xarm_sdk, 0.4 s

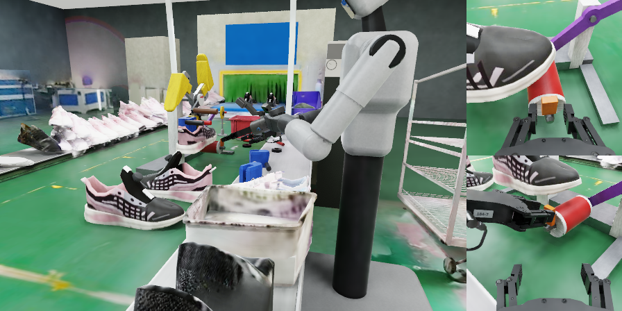R 461 -181 51, 73 64 -22, 66 -75 0, 71. L 534 -96 69, 89 -19 -41, -20 -98 0, 32. Camera 146 1144 328, 27 -93 -25, -96 -28 1
right.set_servo_cartesian([460.9, -181.1, 51.5, 179.2, -77.2, 42.1])
right.set_gripper_position(832)
left.set_servo_cartesian([534.4, -96.3, 68.7, -179.7, -66.1, -12.0])
left.set_gripper_position(378)

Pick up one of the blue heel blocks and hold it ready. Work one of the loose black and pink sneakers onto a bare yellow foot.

right.set_servo_cartesian([460.9, -180.9, 51.5, 178.9, -77.2, 42.4])
right.set_gripper_position(850)
left.set_servo_cartesian([494.3, -62.3, 94.2, -164.9, -65.1, -33.8])
